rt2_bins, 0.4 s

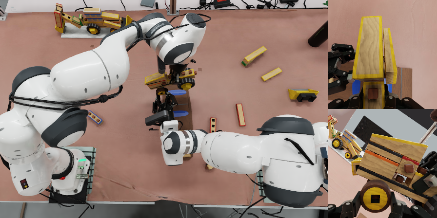R 334 61 161, 99 16 -4, 16 -79 59, 51. L 374 15 220, -9 22 -97, 99 10 -7, 32. Camera -49 27 1057, 31 3 -95, 0 -100 -3

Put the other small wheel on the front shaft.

0 123 127 127 128 130 128 74 128 128 128 128 128 128 255
